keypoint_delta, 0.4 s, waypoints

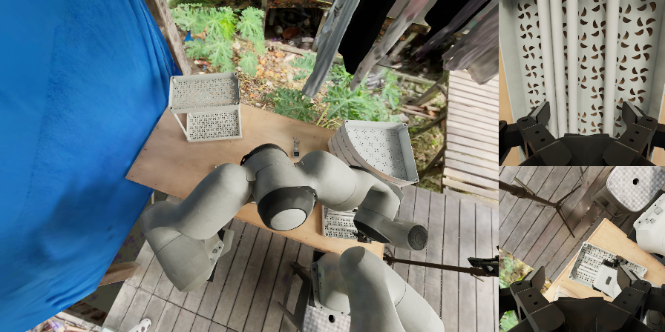R 616 560 -49, 0 100 0, -95 0 -31, 85. L 462 899 57, 0 98 19, -9 19 -98, 85. Camera 922, 0 94 33, 100 0 0

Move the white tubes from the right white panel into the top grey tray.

R500500500 L502501524504498494503503495
